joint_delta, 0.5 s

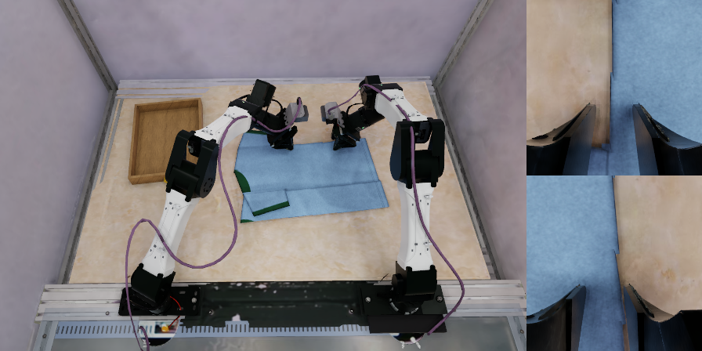R joints 3 140 116 -61 -44 -89, 481 -183 23, 1 69 -72, 100 5 6, 34. L joints -27 146 122 -32 40 44, 482 -43 28, 8 -77 -64, -99 -12 1, 33. Camera -181 21 949, 50 2 -86, 0 -100 -2

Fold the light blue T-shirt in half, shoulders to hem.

R498506492524498499466 L501506485514511502467
